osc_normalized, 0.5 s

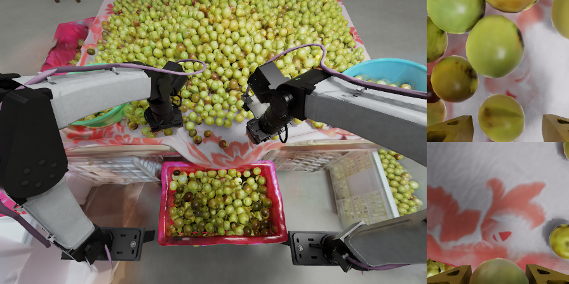R 308 -132 457, 18 6 -98, 50 -87 4, 32. L 352 168 412, 8 12 -99, 30 -95 -9, 42. Camera 55 -1 940, 42 2 -91, 2 -100 -2

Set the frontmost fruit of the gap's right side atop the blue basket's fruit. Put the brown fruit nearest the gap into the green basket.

[0.000, 0.000, 0.000, 0.000, 0.000, 0.000, 0.39, -0.005, 0.004, 0.001, -0.006, 0.003, 0.004, 0.32]
